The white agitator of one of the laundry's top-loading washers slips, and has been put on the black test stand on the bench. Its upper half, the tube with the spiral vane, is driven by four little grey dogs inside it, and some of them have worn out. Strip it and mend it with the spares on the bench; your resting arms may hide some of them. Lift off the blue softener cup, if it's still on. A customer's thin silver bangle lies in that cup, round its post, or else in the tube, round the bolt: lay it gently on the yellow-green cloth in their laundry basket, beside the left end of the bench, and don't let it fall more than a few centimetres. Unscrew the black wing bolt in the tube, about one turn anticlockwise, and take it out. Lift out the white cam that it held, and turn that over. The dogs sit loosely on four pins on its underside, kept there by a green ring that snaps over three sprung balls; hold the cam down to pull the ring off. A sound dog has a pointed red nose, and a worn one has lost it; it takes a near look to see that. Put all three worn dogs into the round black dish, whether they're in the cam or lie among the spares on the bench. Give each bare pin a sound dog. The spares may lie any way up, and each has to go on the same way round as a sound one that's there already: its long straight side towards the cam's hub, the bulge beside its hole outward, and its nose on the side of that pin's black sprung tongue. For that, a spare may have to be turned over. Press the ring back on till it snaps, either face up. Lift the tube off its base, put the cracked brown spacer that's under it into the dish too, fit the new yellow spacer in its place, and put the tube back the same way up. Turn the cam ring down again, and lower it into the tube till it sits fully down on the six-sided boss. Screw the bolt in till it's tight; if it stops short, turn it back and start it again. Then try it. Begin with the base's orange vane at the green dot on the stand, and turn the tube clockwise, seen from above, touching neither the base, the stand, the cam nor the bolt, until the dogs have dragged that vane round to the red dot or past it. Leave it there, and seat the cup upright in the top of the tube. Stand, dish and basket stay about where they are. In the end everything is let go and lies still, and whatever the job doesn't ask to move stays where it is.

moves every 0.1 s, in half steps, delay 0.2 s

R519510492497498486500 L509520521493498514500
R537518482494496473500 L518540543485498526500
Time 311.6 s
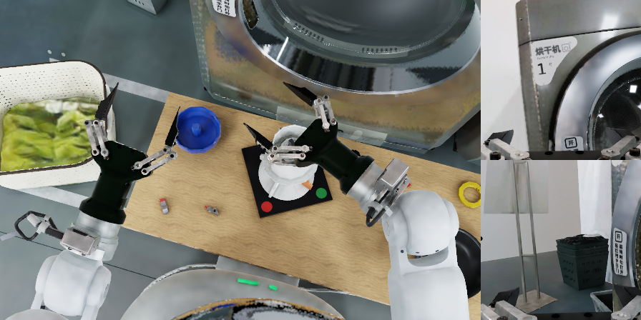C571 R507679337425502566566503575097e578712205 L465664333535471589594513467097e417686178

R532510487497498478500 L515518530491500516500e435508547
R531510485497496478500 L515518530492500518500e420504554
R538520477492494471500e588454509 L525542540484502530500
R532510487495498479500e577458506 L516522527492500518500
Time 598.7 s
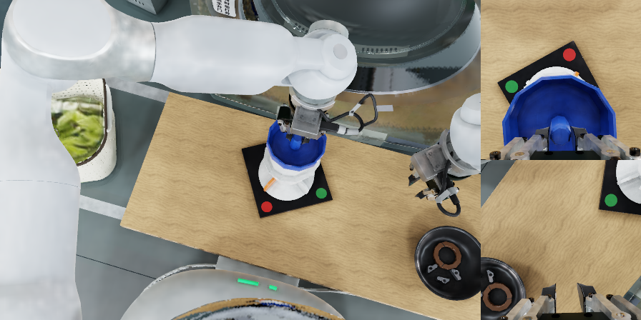C571 R582726312500600500460500591022e611586255 L526729338500600499403500523021e445618324

L498502502500502500519
L498502502500502500519
L498502500500500500515
L498502500500500500505
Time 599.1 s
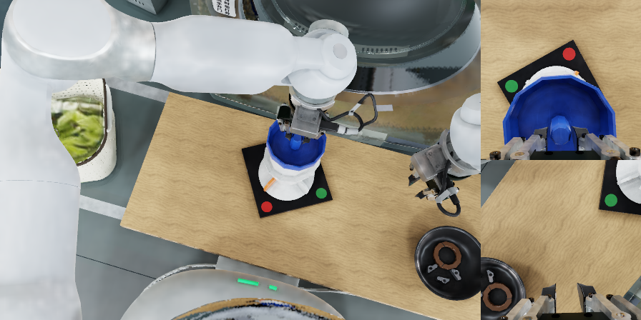C571 R582726312500600500460500591022e611586255 L526729339500600499403500523029e445618324

hold
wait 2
L500470500
L500440500
L502444502
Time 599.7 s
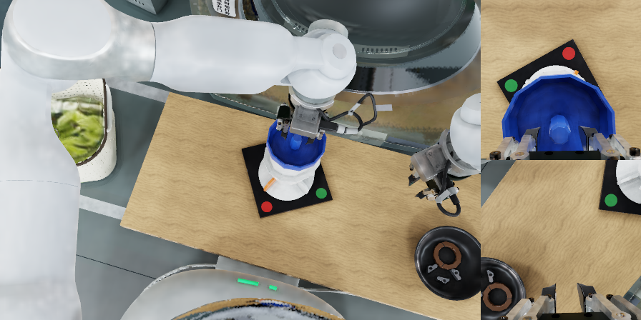C571 R582726312500600500460500591022e611586255 L526729339500600499403500523039e445617324

L500468500
L476466493
L460448494
L445456494
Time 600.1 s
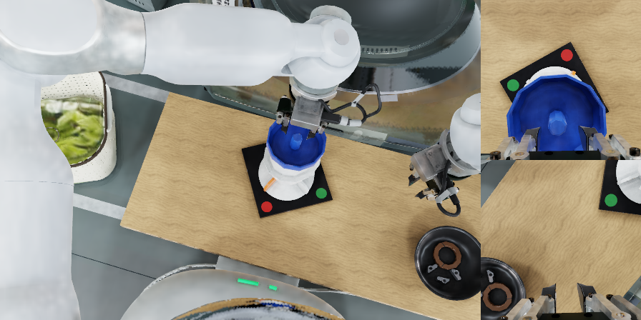C571 R582726312500600500460500591022e611586255 L525720338500600499403500523039e442613323

L442476488e443466484
L444488488e451468484
L455490489
L463494492
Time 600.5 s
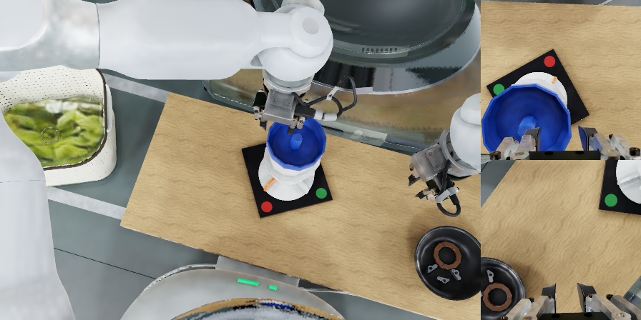C571 R582726312500600500460500591022e611586255 L514714337500600499403500523039e432607321

L472496494
L478496495
L483494496e486482491
L485494497e490480492
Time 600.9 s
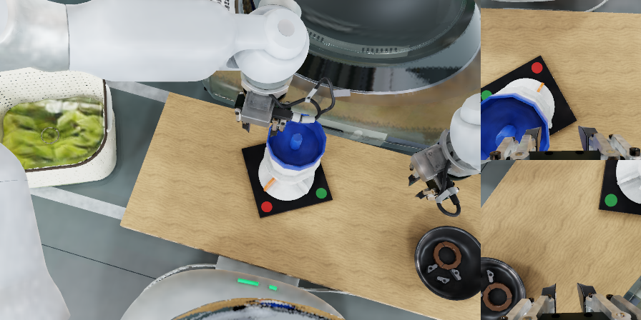C571 R582726312500600500460500591022e611586255 L507713336500600499403500523039e425605319

L485496499
L485498497
L485496497
L489496498
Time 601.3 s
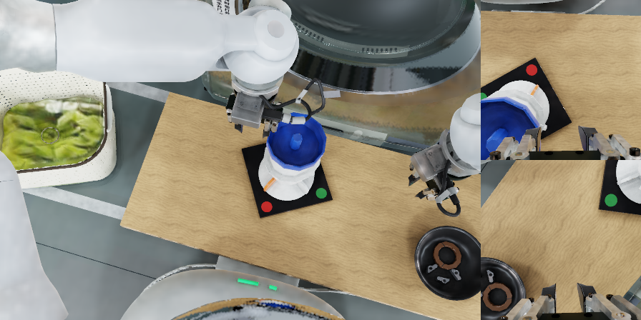C571 R582726312500600500460500591022e611586255 L504712335500600499403500523039e423603318

L496496499
Le502488498
hold
hold
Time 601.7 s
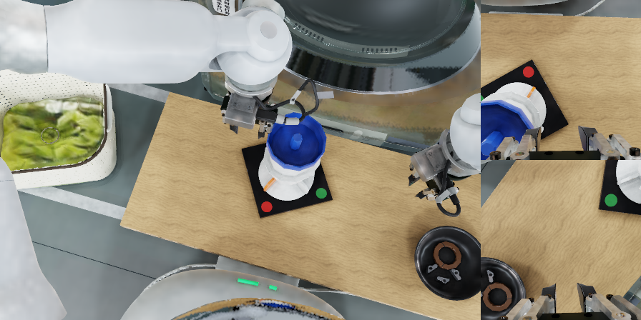C571 R582726312500600500460500591022e611586255 L502712335500600499403500523039e421603317

hold
hold
hold
hold
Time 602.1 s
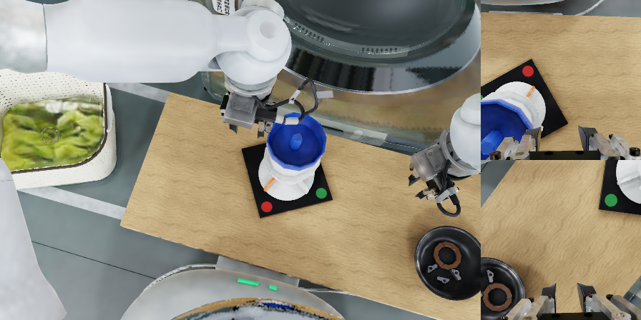C571 R582726312500600500460500591022e611586255 L502712335500600499403500523039e421602317

hold
hold
hold
hold
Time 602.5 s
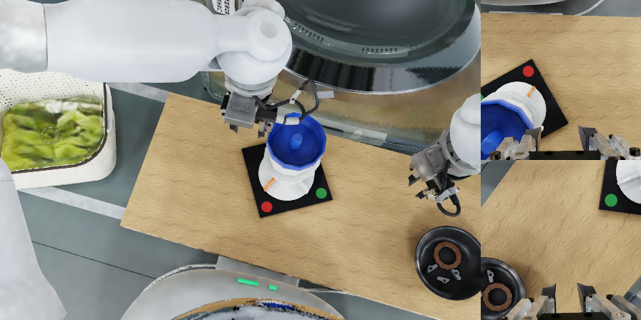C571 R582726312500600500460500591022e611586255 L502712335500600499403500523039e421602317

hold
hold
hold
hold
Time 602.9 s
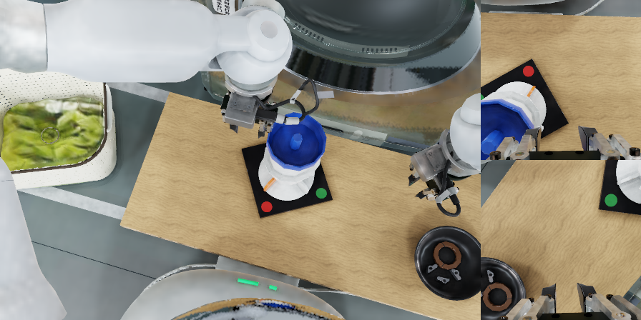C571 R582726312500600500460500591022e611586255 L502712335500600499403500523039e421602317

hold
hold
hold
hold
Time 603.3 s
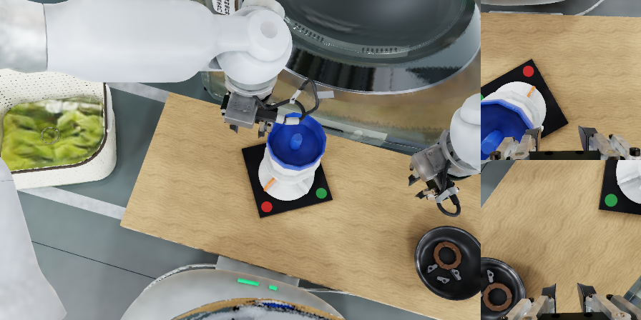C571 R582726312500600500460500591022e611586255 L502712335500600499403500523039e421602317

done
